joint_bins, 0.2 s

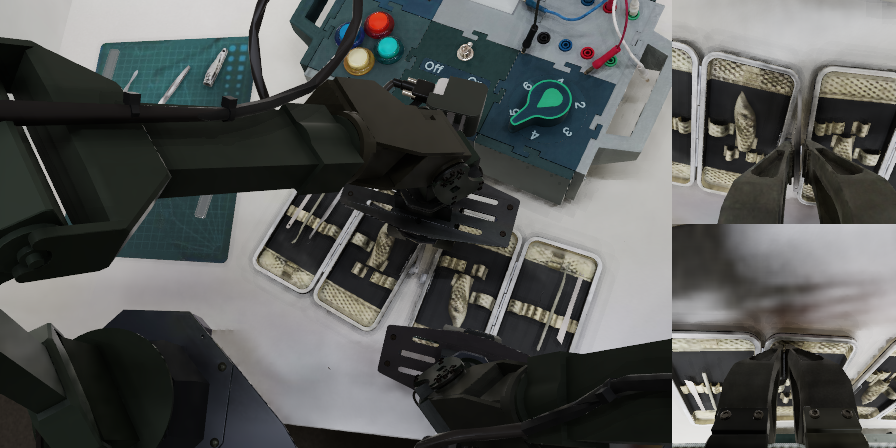R joints 88 23 44 -42 29 -41, 74 -1 16, 29 1 -96, 22 97 8, 0. L joints -55 16 36 4 41 -44, 181 38 63, -1 7 -100, -26 -96 -7, 4. Camera -4 -1 712, 28 19 -94, 5 -98 -18

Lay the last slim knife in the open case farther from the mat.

128 128 127 128 128 127 0 115 136 114 125 135 120 3
